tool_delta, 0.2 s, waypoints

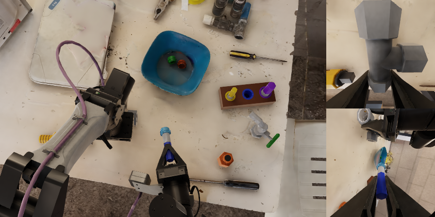R 14 864 108, -14 37 92, -13 -93 35, 16. L -122 950 169, 2 100 -4, 100 -3 -6, 40. Camera 990, 0 97 24, 100 0 0

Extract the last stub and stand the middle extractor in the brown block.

R500504504497503514484 L508500516503503501460
